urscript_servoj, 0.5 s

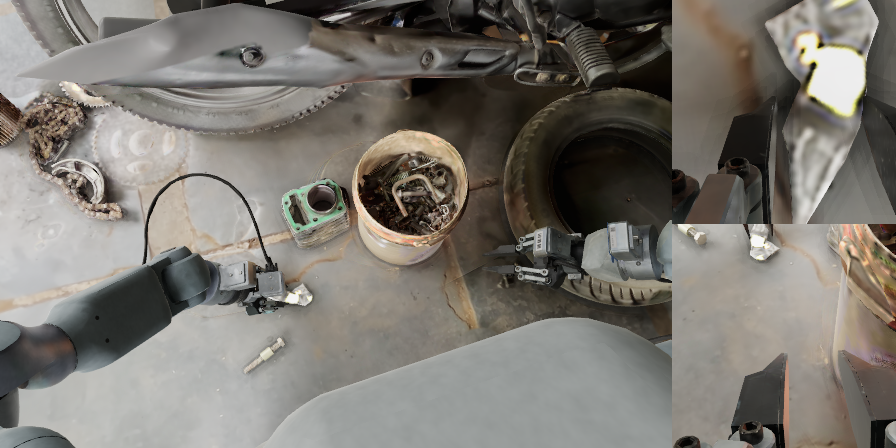R joints -38 -5 -58 110 40 25 -18, 229 -263 261, 32 69 -65, 91 -42 0, 22. L joints 11 -55 83 -70 -25 0 28, 322 76 12, -10 -49 -87, -98 20 1, 34. Camera 111 35 1190, 26 -8 -96, -31 -95 0
servoj([-0.6691, -0.0947, -1.0104, 1.9219, 0.6922, 0.4303, -0.3219]) # right
rq_move(201) # right
servoj([0.1938, -0.9644, 1.4473, -1.2163, -0.4432, -0.0012, 0.4917]) # left
rq_move(171) # left

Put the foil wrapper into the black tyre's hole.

servoj([-0.6785, -0.0997, -1.0288, 2.0321, 0.6196, 0.3546, -0.1738]) # right
rq_move(199) # right
servoj([0.1418, -0.9071, 1.4483, -1.3621, -0.4194, 0.0492, 0.4867]) # left
rq_move(255) # left
